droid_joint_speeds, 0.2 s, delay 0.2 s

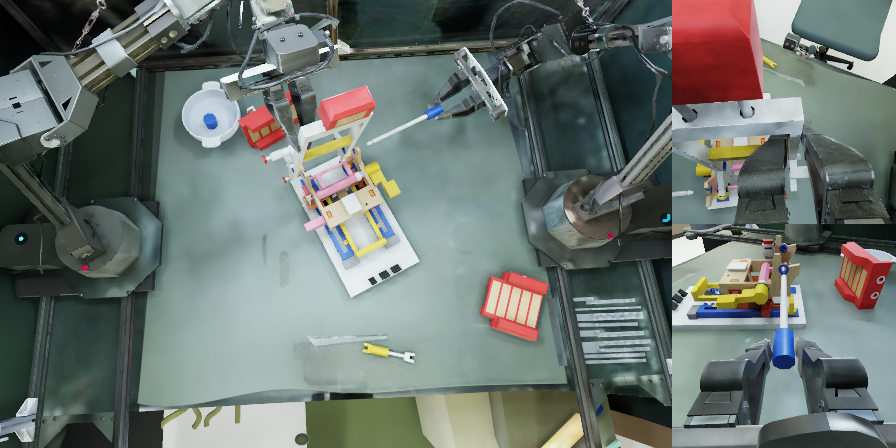R joints -75 14 40 72 77 37, 212 -195 110, -38 86 -35, 92 40 -1, 18. L joints 31 15 -24 -52 107 81, 57 57 323, -75 -20 -63, -37 92 15, 8. Camera -204 20 861, 26 -1 -97, -6 -100 -1

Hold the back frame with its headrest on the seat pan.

[0.00, 0.00, 0.00, 0.00, 0.00, 0.00, 1.00, 0.14, 0.03, 0.07, -0.08, -0.04, 0.17, 1.00]
